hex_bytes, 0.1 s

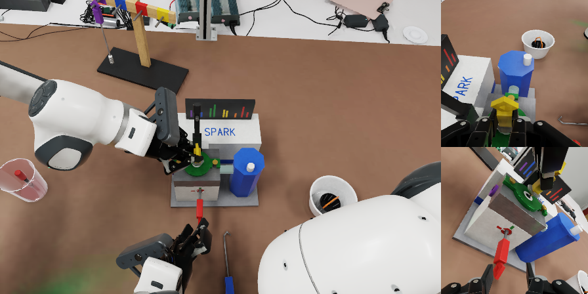R -8 726 197, 32 48 81, 73 -67 10, 47. L -13 647 344, 76 64 9, 14 -2 -99, 21. Camera 848, 6 87 49, 100 -7 0

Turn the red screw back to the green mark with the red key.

7EB7ED80A7ED8107FB79E800800800800800800FF7
